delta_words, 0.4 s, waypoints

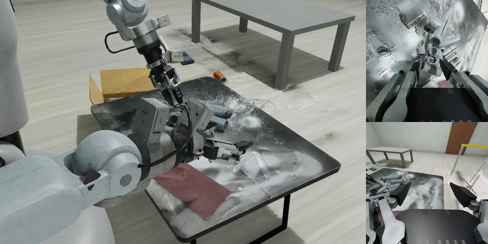R 102 408 590, 72 26 64, 67 -1 -74, 92. L -18 512 885, 41 89 -22, 57 -44 -70, 44. Camera 823, 0 54 84, 100 0 0

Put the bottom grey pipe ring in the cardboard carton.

L right 2 down 1 tipaway 0 close 38
